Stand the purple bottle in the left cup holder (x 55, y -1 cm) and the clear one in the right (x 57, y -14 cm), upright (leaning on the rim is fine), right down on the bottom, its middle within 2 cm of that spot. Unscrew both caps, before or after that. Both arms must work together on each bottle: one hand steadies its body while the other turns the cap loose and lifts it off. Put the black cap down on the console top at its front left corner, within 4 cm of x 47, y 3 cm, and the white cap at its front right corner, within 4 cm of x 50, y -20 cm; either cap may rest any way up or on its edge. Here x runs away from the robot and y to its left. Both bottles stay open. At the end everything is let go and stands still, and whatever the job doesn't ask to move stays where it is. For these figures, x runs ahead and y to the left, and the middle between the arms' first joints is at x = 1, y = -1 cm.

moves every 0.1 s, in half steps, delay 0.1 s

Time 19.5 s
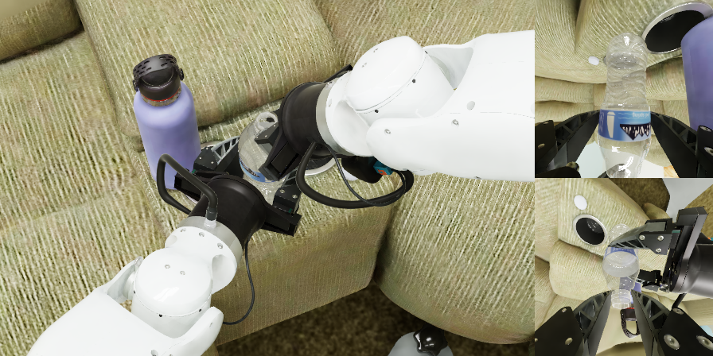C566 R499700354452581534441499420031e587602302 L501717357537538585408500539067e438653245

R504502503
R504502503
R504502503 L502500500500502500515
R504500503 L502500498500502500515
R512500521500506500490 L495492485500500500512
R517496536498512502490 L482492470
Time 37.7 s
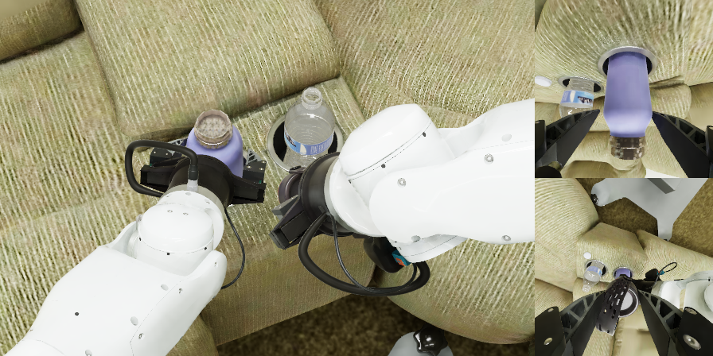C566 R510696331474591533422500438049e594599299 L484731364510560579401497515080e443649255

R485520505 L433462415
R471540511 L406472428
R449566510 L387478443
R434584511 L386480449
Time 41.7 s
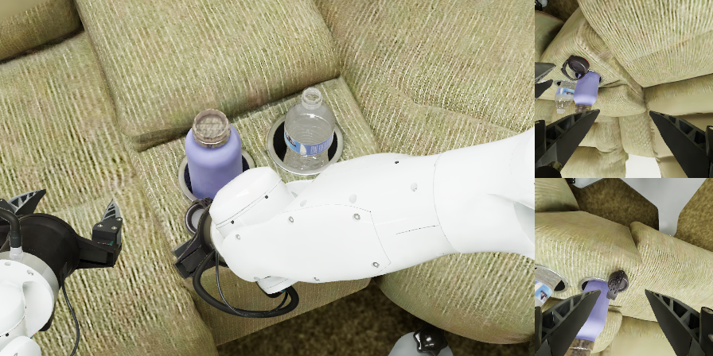C566 R484732334474591532422500437073e560624301 L445714339510561578401497515080e404634230

R521440488
R513468495
R504488501
hold
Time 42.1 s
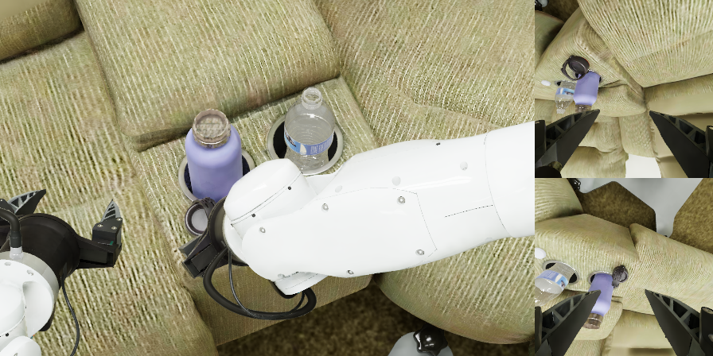C566 R487722332474591533422500438073e568618303 L445714339510561578401497515080e404634230

hold
hold
hold
hold
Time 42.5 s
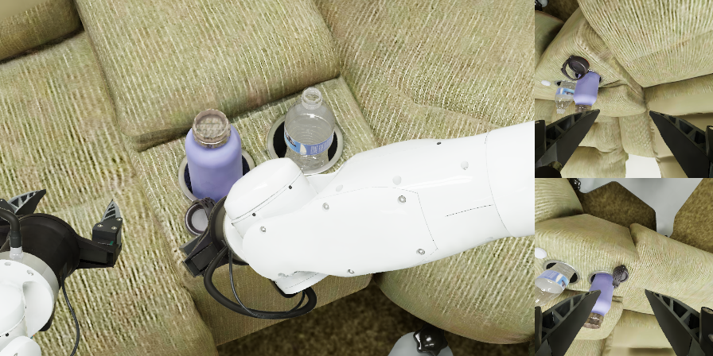C566 R487722332474591533422500438073e568618303 L445714339510561578401497515080e404634230

hold
hold
hold
hold
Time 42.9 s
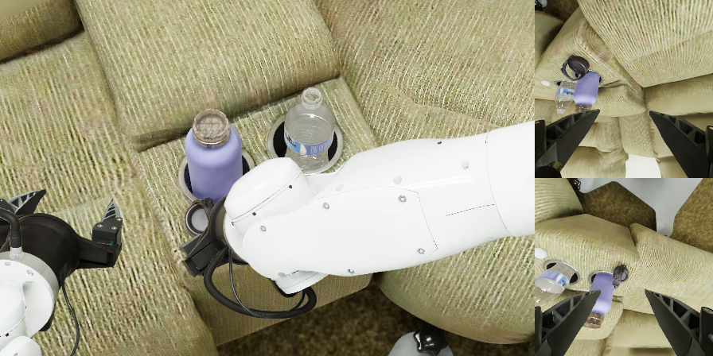C566 R487722332474591533422500438073e568618303 L445714339510561578401497515080e404634230

hold
hold
hold
hold
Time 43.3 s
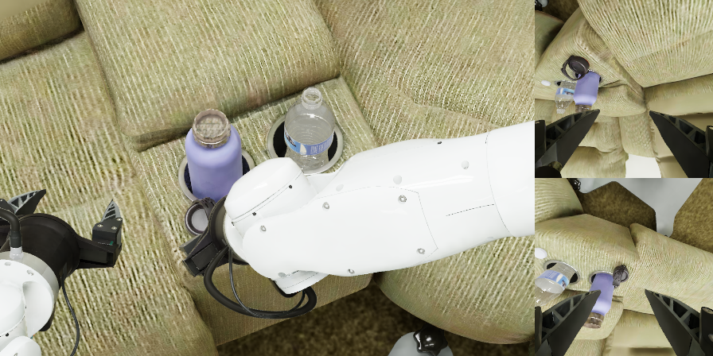C566 R487722332474591533422500438073e568618303 L445714339510561578401497515080e404634230

done
